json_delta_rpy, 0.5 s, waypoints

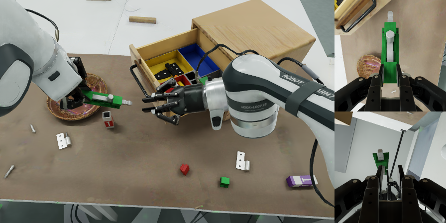R 370 71 356, 1 95 -30, -96 -7 -26, 26. L 372 236 394, 33 -8 -94, -95 0 -33, 25. Camera -2 -3 862, 57 3 -82, 5 -100 0

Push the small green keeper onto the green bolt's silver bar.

{"right": {"position": {"x": -43.2, "y": -134.9, "z": -100.0}, "rotation": {"roll": -29.4, "pitch": 7.0, "yaw": -7.5}, "grip": 0.36}, "left": {"position": {"x": 0.0, "y": 0.0, "z": 0.1}, "rotation": {"roll": -0.3, "pitch": 0.1, "yaw": 0.1}, "grip": 0.15}}
